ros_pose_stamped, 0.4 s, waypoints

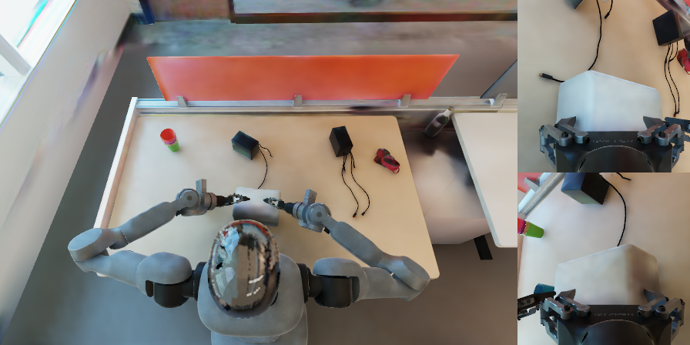R 378 -65 150, 43 57 -71, -9 -75 -65, 102. L 391 73 147, 29 -64 -71, -6 -75 66, 102. Camera -87 -39 1366, 46 3 -89, 1 -100 -2
right_pose: {position: {x: 0.3783, y: -0.0652, z: 0.1502}, orientation: {x: -0.916, y: 0.118, z: -0.189, w: 0.333}}
right_gripper: {position: 0.1018}
left_pose: {position: {x: 0.3913, y: 0.0730, z: 0.1471}, orientation: {x: 0.924, y: 0.024, z: 0.147, w: 0.353}}
left_gripper: {position: 0.1018}

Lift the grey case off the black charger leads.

right_pose: {position: {x: 0.2917, y: -0.0381, z: 0.1655}, orientation: {x: -0.909, y: 0.106, z: -0.175, w: 0.362}}
left_pose: {position: {x: 0.3000, y: 0.0558, z: 0.1641}, orientation: {x: 0.915, y: 0.006, z: 0.131, w: 0.382}}
left_gripper: {position: 0.1014}
